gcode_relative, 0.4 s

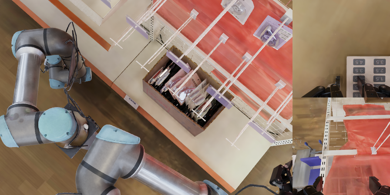R 371 -368 1088, 83 0 -55, 2 100 3, 88. L 193 705 10, 0 0 -100, 88 48 0, 36. Camera 98 -19 2134, 14 12 -98, 66 -75 0

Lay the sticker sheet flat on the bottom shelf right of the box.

T2 G91 G1 X-0.3 Y-0.3 Z5.6 A0.0 B0.0 C0.0 S36.4
